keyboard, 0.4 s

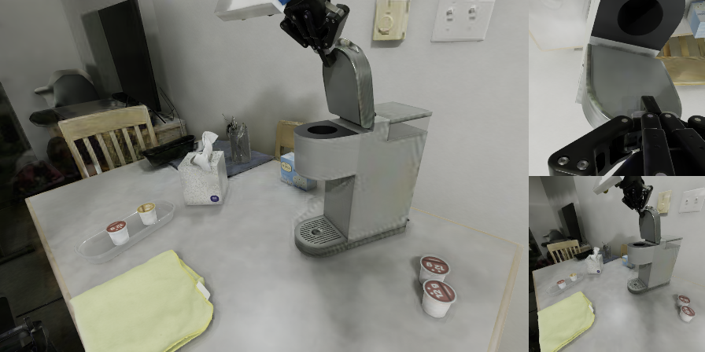R 107 43 506, 47 81 34, -59 0 81, 0. Camera 446, -3 46 89, 100 6 0

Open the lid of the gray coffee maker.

-
